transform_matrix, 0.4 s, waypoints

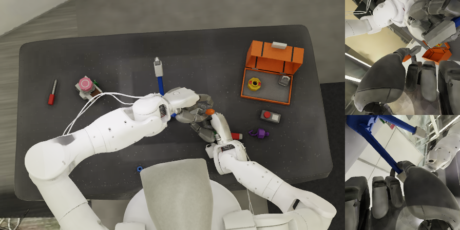R 423 -71 139, 47 88 -10, -88 47 -1, 14, tips -45 -87 192, -42 -106 191, -23 -77 97, -4 -81 91, 15 -88 82. L 396 -121 241, -30 -67 -68, 90 -43 1, 11, tips -40 87 193, -39 106 192, -21 75 100, -1 76 94, 18 83 84. Camera 75 26 1538, 24 -2 -97, -10 -100 0
right matrix: -0.032 -0.883 0.469 0.423 -0.091 0.469 0.878 -0.071 -0.995 -0.015 -0.095 0.139; gripper: 0.014; thumb: -0.045 -0.087 0.192; index: -0.042 -0.106 0.191; middle: -0.023 -0.077 0.097; ring: -0.004 -0.081 0.091; little: 0.015 -0.088 0.082
left matrix: 0.300 0.904 -0.304 0.396 0.612 -0.427 -0.666 -0.121 -0.732 0.013 -0.681 0.241; gripper: 0.011; thumb: -0.040 0.087 0.193; index: -0.039 0.106 0.192; middle: -0.021 0.075 0.100; ring: -0.001 0.076 0.094; little: 0.018 0.083 0.084

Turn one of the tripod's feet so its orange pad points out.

right matrix: -0.030 -0.883 0.468 0.423 -0.091 0.468 0.879 -0.071 -0.995 -0.016 -0.094 0.139; gripper: 0.000; thumb: -0.045 -0.086 0.192; index: -0.042 -0.105 0.191
left matrix: 0.284 0.922 -0.261 0.400 0.641 -0.386 -0.664 -0.118 -0.713 0.021 -0.701 0.232; gripper: 0.000
